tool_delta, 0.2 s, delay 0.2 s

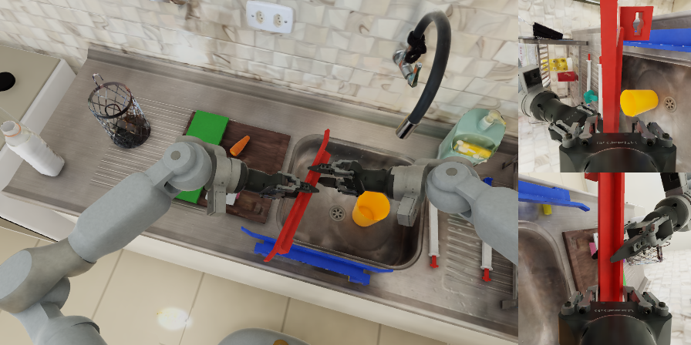R 132 749 334, -83 46 31, -37 -87 32, 38. L 117 744 283, 89 45 -3, -45 89 7, 45. Camera 1025, 0 91 41, 100 0 0

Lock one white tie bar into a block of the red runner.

R500500500500500500462 L500499501500500500455
